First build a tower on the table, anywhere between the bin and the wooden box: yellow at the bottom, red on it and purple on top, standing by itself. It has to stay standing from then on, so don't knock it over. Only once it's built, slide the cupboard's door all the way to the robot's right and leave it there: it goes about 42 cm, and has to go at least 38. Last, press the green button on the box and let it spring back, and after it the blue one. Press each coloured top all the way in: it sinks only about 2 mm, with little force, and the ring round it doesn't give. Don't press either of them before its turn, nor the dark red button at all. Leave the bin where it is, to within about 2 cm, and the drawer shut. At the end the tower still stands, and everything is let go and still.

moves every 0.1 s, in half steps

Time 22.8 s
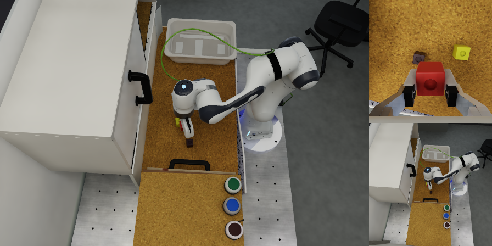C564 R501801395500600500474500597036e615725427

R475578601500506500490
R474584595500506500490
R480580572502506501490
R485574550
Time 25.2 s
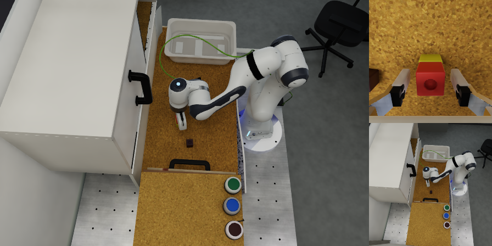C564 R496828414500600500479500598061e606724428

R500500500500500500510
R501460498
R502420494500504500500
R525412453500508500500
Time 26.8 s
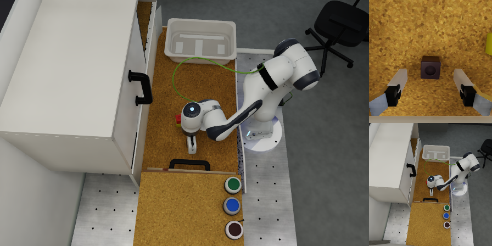C564 R509828385500600500491500600071e613725425

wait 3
R500526500
R500552500
R498556499
R496540499
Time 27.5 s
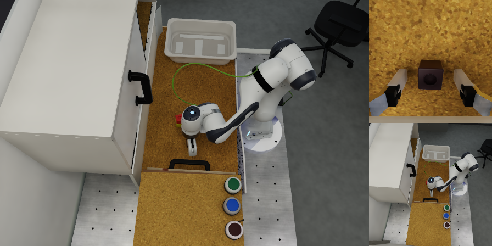C564 R509837385500600499491501600071e609724425

R496512499
R497504500
hold
hold
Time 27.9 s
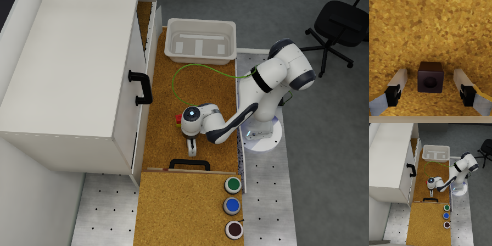C564 R509837385500600499491501600071e609724425

R497500500500500500460
R497500500500500500460
R498500499500500500460
R498502499501500498463
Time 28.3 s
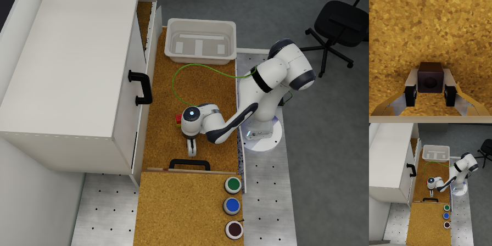C564 R509837385500600499491500600034e608724425

R500502500501500498468
R500500500500500500468
R500502500500500500468
R502468501
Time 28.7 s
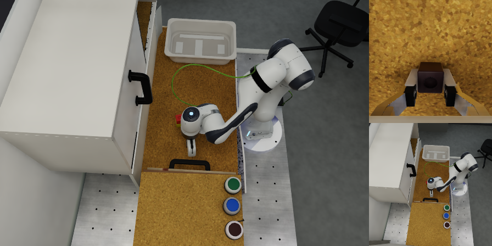C564 R509837385500600500491500600033e609724425

R502436501
R496396515500496500490
R491386526500492500490
R475406559498492499490
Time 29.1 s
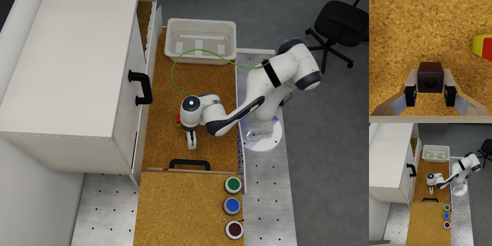C564 R507818389499600500488500599033e617725426

R464426582501492498490
R455458600501492498490
R455474600501490498490
R464502579498492499490
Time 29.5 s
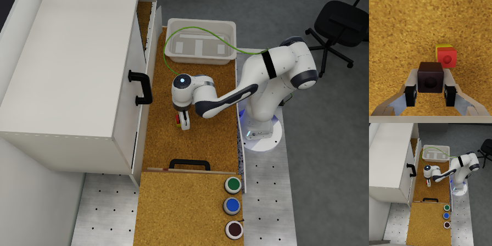C564 R498810409500600500482500598033e615725428

R472520560498494499490
R485530524
R495530509
R501514498
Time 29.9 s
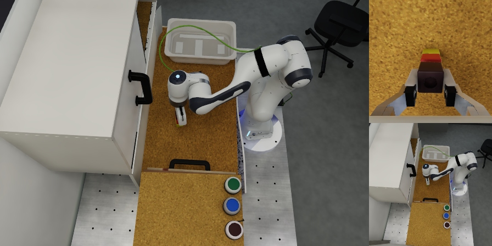C564 R495815414500600499480501598033e611724428

hold
R500496500
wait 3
R500506500
R500516500
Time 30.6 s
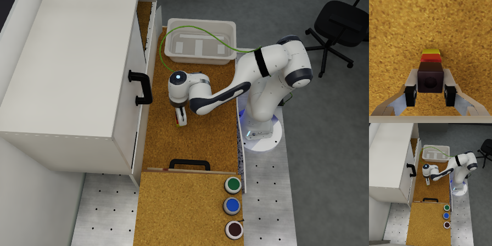C564 R496816414500600499480501598033e611724428

R500520500
R498518499
R498508499
hold
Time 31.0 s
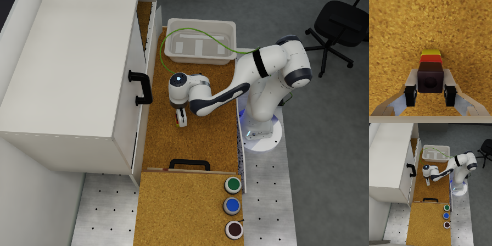C564 R496819414500600499480501598033e610724428

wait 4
R498500499500500500530
R498500499500500500530
R498500499500500500524
R499498502500500500505
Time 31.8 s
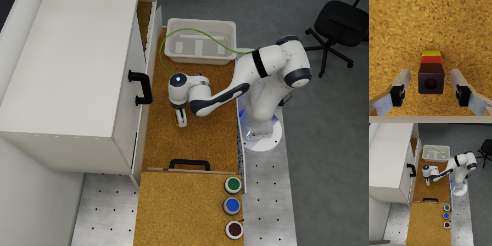C564 R495819414500600499480501598061e610724428

R499460502
R502426501
R500384497
R498376490
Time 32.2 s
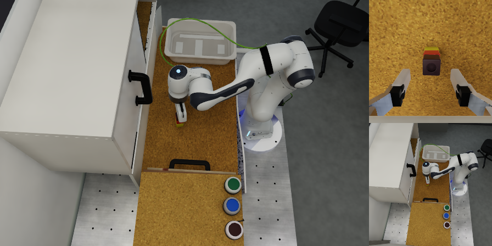C564 R495802413499600499480500598062e615725428

R485390483500506518500
R482404480498512537500
R488418477497514552500
R489420476495516553500
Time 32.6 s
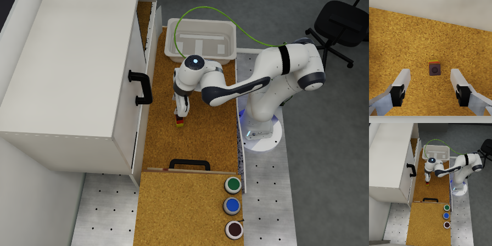C564 R491780409471596499489498599062e626728427

R481420476495516553500
R478422477497516552500
R472422480497518552500
R468422482497518552500
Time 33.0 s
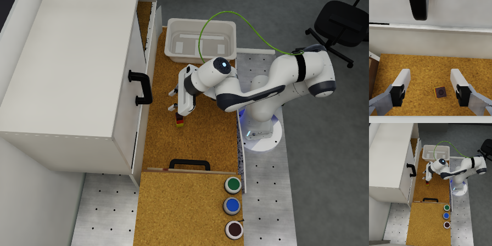C564 R485762404437577502502499600062e637733423

R450420482499510533500
R431414483501504511500
R418428490
R421452495
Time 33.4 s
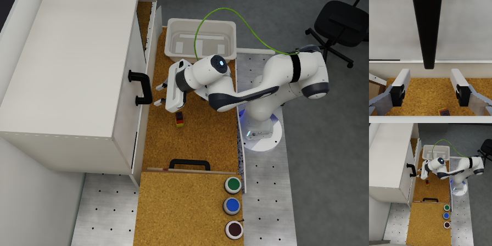C564 R471747401429571504505500600062e628730420

R450484498
R466490498
R483494502
R494498501
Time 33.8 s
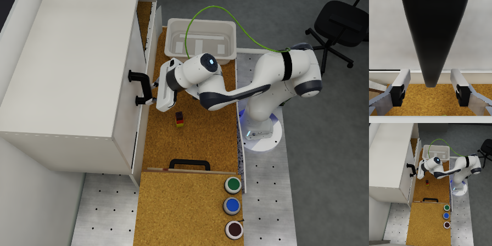C564 R464745401430571504505500600062e621727420

hold
hold
hold
hold
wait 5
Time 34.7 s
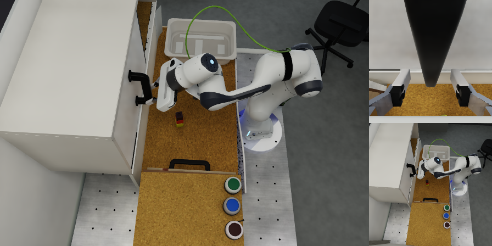C564 R465745401430571504506500600062e621727420

R500500500500500500460
R500500500500500500460
R500500500500500500460
R500500500500500500473
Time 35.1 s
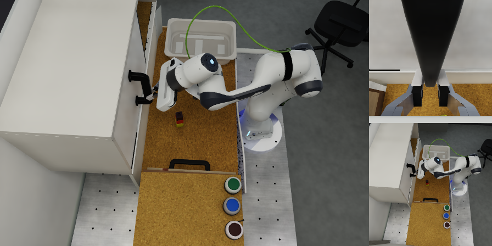C564 R465745401430571504506500600019e621727420

R500500497500500500482
R500500497500500500482
R500500497500500500482
R500500526
R503500554
R506500598
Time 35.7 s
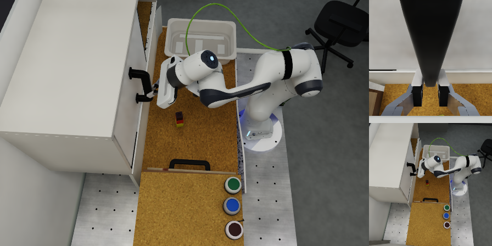C564 R465745407430571504506500600019e622727421

R507500622
R507500627
R507500622
R506500619
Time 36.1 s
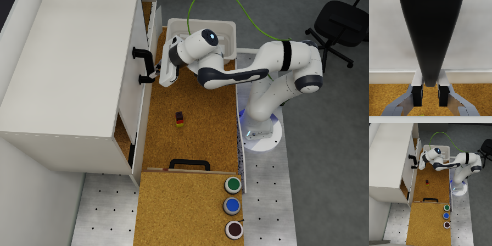C564 R467745431430571504506500600019e624727425

R507500622
R507500622
R507500622
R505500620
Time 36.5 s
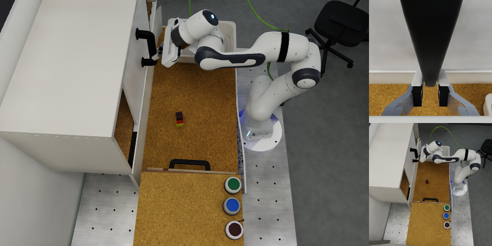C564 R468745455430571504506500600019e624727429

R507500622
R507498622
R507498622
R507498622
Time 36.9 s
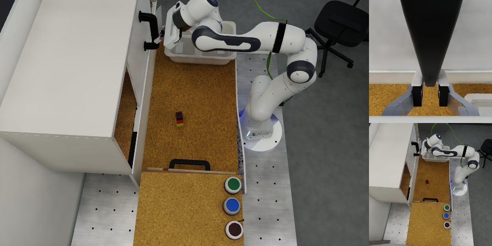C564 R469745478430571504506500600019e620726434

R507498622
R506498610
R506498598
R503498569
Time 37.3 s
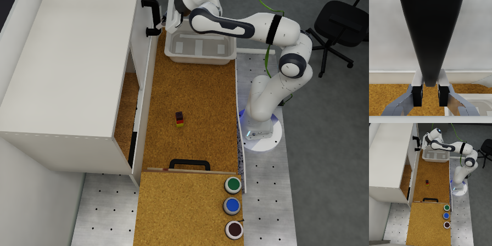C564 R470745499430571504506500600019e615725439

R502498551
R501498534
R502498530
R501498521
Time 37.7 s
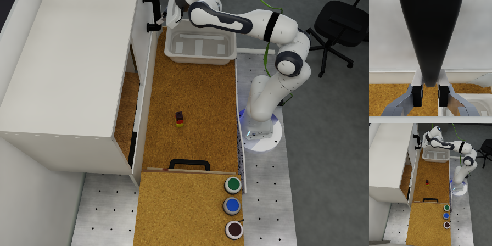C564 R471745504430571504506500600019e613724440

R500498513
R499498507
R499498507
R499498507
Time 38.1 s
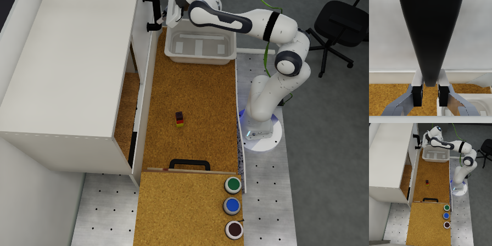C564 R471745505430571504506500600019e612724440

R499498504
hold
hold
R499498502500500500528
R499498502500500500528
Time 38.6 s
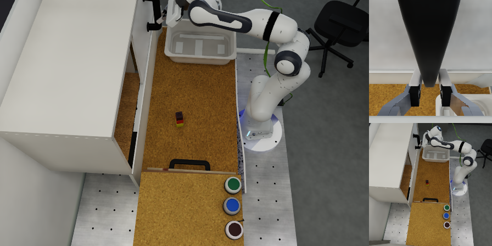C564 R471744506429571505506499600033e612724440

R501500498499500502521
R502508494
R535500492
R566494492
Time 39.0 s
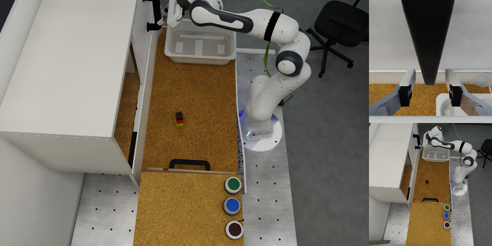C564 R474744506429570504506500600045e616725439

R605494472
R617498448
R591508407502494494500
R565514385506490489500
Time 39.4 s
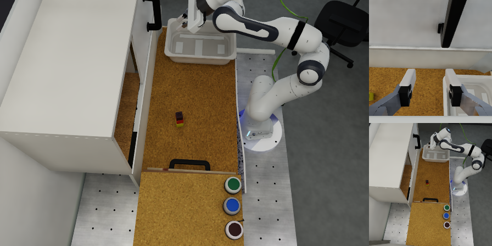C564 R495744492430572502502499600045e636732433

R540516375507484485500
R540518378508482484500
R546516377507480482500
R544514376508478484500
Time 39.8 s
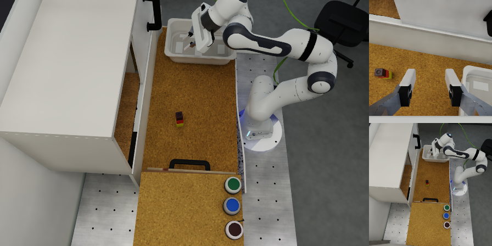C564 R503747465440580497486494599045e646738428

R543514375508478484500
R543514378508480484500
R543514375508480484500
R541514376508480484500
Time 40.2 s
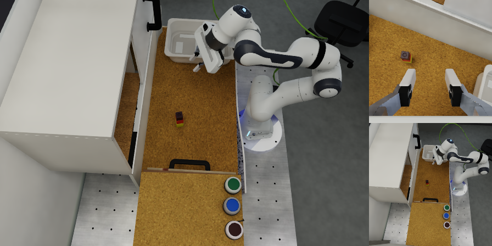C564 R512750439451587493469490595045e652742428

R541516376507480482500
R541514376507478482500
R543512375508478484500
R541512376508480484500
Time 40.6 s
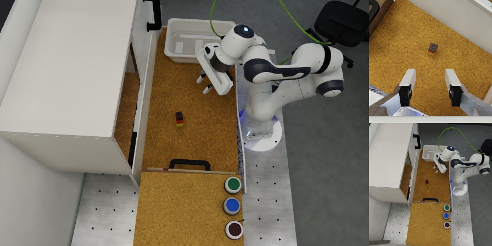C564 R521753412463592492452489587045e653743430

R540512375507480482500
R537510375507478482500
R539510377508478484500
R540512375508480484500
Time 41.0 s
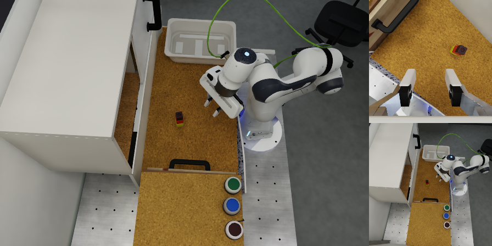C564 R530755386476597492437490577045e648739431

R540512375507480482500
R537510375508480481500
R539510377510480482500
R541510374510478482500
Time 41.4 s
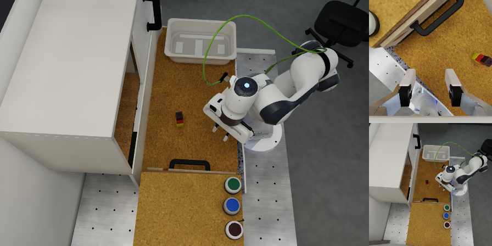C564 R538758359489599496424495565045e637732429

R540510375508478484500
R537510375508480484500
R536518377506488487500
R537526378504494493500
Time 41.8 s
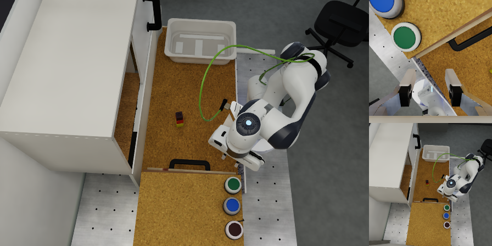C564 R547762333500600499417501555045e621727423

R530540403
R522548425
R509544458
R504536473
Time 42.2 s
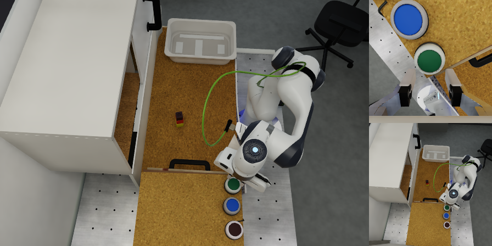C564 R552770319501600500416501555045e614726420

R500518490
R500508497
hold
hold
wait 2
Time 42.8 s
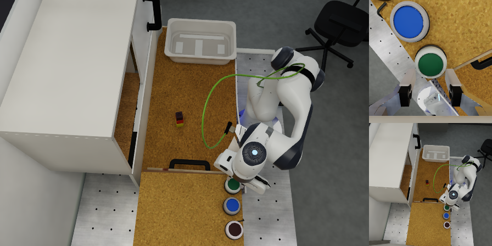C564 R552772319500600500416501555045e614726420

R500512500502500501460
R500526500502500501460
R500534500500500500470
R500532500500500500490
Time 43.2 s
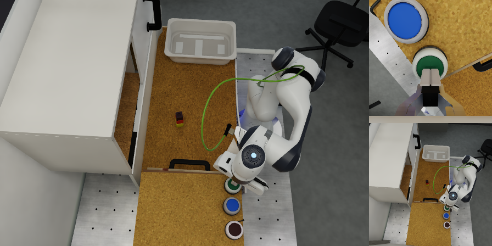C564 R551777319500600501416500555000e614726420

R501524498
R501520498
R501516498
R501512498
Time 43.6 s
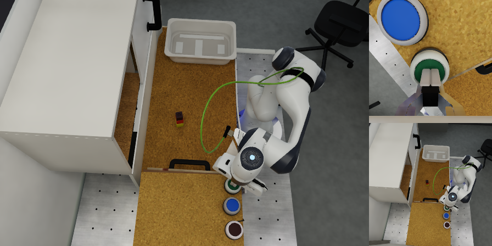C564 R551780319500600501416500555000e615726420

R503510500
R503510500
R503510500
R503510500
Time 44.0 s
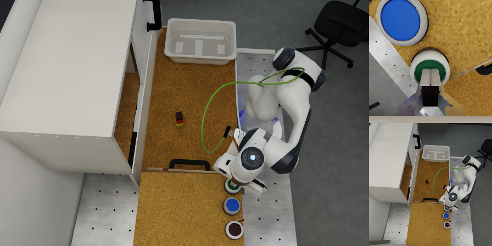C564 R551781319499600501416499555000e615726420

R503510500
R503510500
R503510500
R503510500
R503510500
R503510500
R503510500
R503510500
R503510500
R503510500
R503510500
R501482496
R502454491
R498448462
R491466438
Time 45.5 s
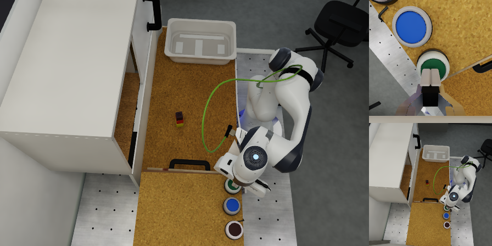C564 R551773314500600500416500554000e608726418

R488494420
R485498421
R492512437
R497530453
